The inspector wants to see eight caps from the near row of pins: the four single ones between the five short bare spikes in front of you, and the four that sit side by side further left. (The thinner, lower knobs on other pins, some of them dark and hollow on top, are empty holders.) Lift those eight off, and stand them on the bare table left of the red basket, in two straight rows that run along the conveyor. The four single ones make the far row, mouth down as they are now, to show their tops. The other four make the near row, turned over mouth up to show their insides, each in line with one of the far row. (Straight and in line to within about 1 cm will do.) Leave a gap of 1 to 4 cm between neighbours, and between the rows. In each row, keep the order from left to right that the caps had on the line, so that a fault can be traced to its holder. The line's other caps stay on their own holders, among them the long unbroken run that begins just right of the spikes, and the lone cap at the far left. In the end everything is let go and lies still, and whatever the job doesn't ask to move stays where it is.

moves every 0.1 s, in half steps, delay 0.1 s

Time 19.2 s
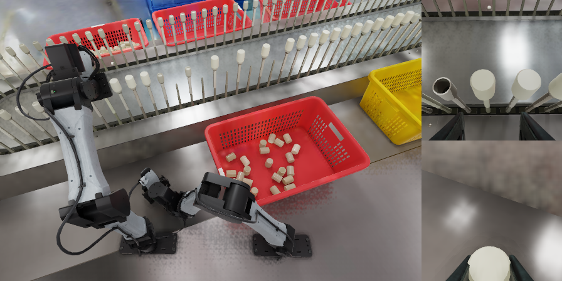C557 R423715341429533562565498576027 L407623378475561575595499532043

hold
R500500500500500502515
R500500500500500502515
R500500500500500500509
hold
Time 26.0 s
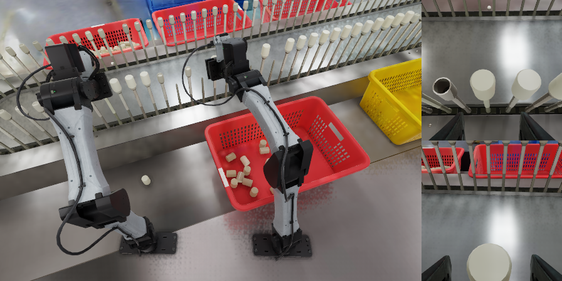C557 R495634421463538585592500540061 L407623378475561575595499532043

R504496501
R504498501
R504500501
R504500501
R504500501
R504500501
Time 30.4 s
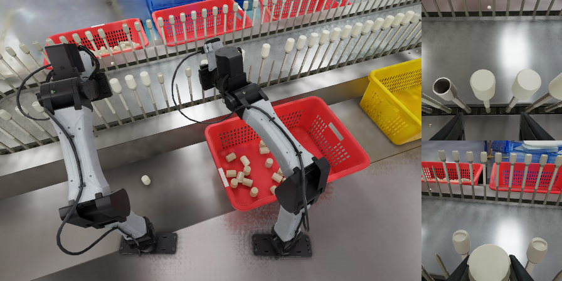C557 R485625400456529585588497547027 L407623378475561575595499532043

R473488432501498506500
R474494438501500506500
R470506437499500504500
R459516428
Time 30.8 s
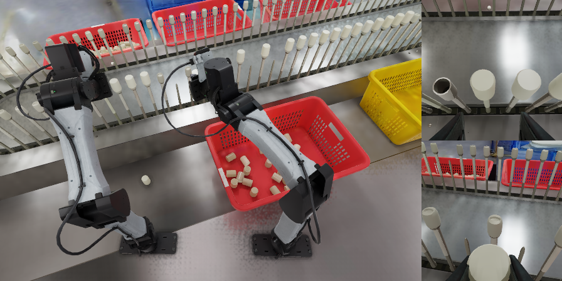C557 R477627390454530583587496550027 L407623378475561575595499532043

R472508442
R475510446499502506500
R473514448499502506500
R462522438499500506500
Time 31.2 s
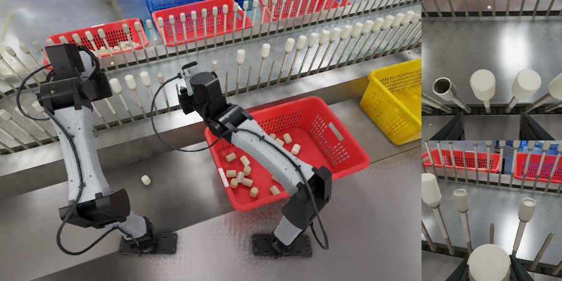C557 R470631382452532582585496552027 L407623378475561575595499532043

R473516450499502506500
R476518452497504506500
R473518450499504506500
R462526440497502506500
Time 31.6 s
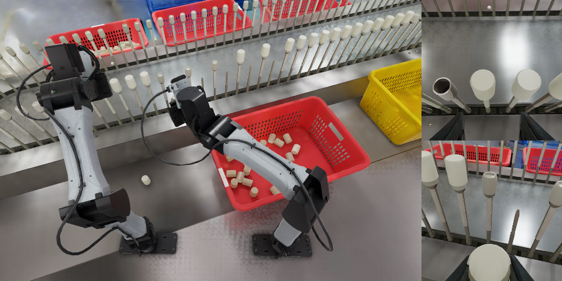C557 R462637375451533581584496553027 L407623378475561575595499532043

R474520452
R475522458497504506500
R470532457497504504500
R457546448
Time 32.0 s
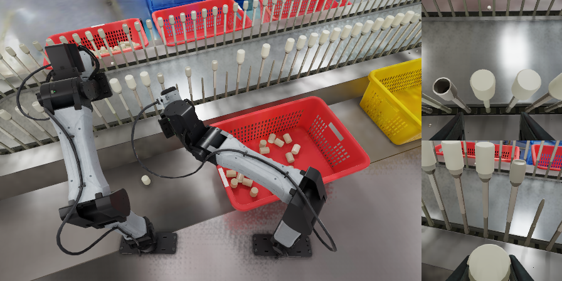C557 R455640367449533580584496555027 L407623378475561575595499532043

R465544459496502501500
R468556465494502499500
R466566465492504499500
R458574456492502499500
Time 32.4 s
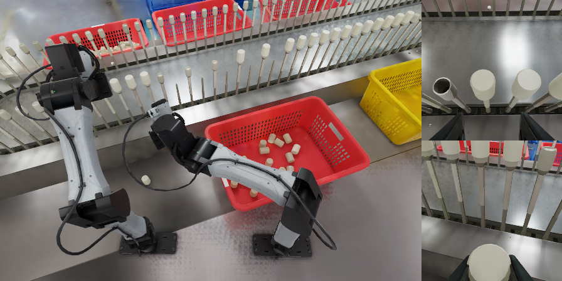C557 R448645360448533579583496556027 L407623378475561575595499532043

R469564463494502499500
R476568468494502499500
R478572471496504499500
R471586464494502499500
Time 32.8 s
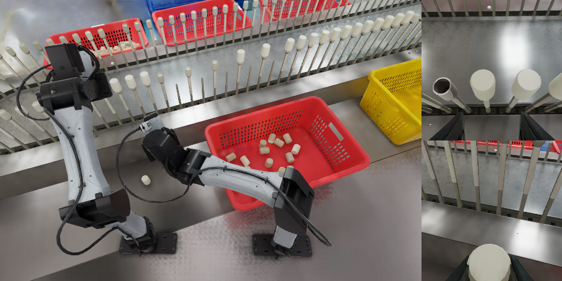C557 R442653355447533578582497557027 L407623378475560575595499532043

R478578471494502497500
R485582476494504497500
R489580478
R487594474494502499500
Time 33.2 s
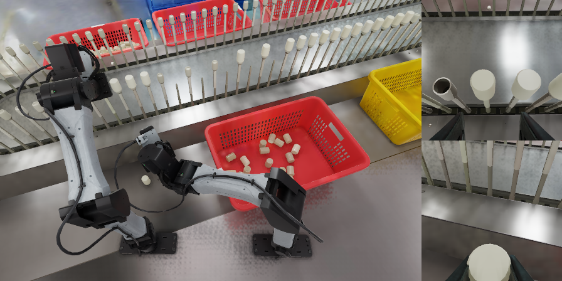C557 R438664351447534578582497557027 L407623378475560575595499532043

R493584477495502495500
R500586482495502495500
R502584486
R504600484
